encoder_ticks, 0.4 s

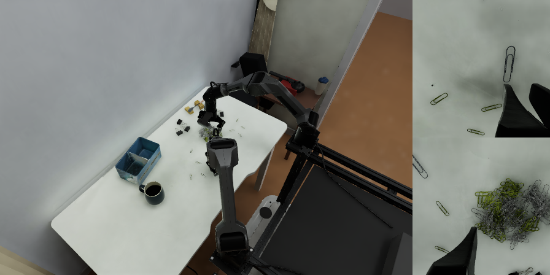R joints 11 145 -102 3 54 -84, 442 -202 69, -4 0 -100, 100 4 -4, 97. L joints -46 140 -84 3 38 61, 276 -1 35, -1 0 -100, -93 36 1, 25. Camera -98 575 1120, 38 -51 -77, -80 -60 0
2172,3702,885,2081,2663,1094,97,1520,3637,1097,2087,2476,2740,25

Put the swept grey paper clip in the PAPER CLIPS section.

2172,3702,885,2081,2663,1094,98,1507,3683,1031,2085,2498,2732,26
